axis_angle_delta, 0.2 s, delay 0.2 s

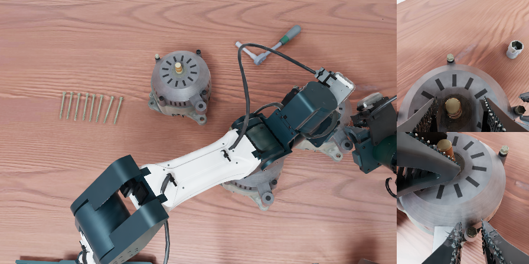R 300 -235 145, 65 41 -65, 53 -85 0, 18. L 341 -180 168, 59 -56 -58, -69 -72 0, 29. Camera -3 1 921, 35 8 -93, 5 -100 -7

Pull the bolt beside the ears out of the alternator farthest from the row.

right position: 0.1 0.0 -0.3; rotation: 0.27 0.93 0.24 0.8; gripper: 1.8
left position: 0.3 0.0 -0.6; rotation: 0.27 0.90 0.34 0.6; gripper: 3.0
